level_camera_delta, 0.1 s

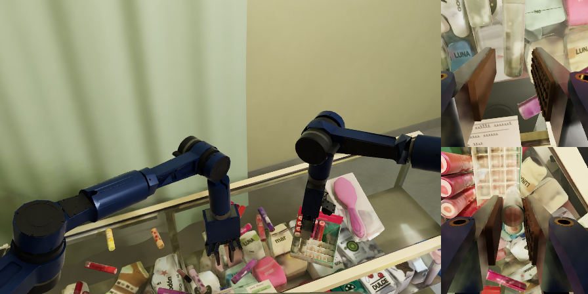R 203 826 637, -1 100 -2, -33 -2 -94, 16. L -5 904 614, 3 100 1, 98 -3 20, 27. Camera 936, -1 65 76, 100 2 0

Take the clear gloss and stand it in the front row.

R500502501500500500493 L500502500500500500501
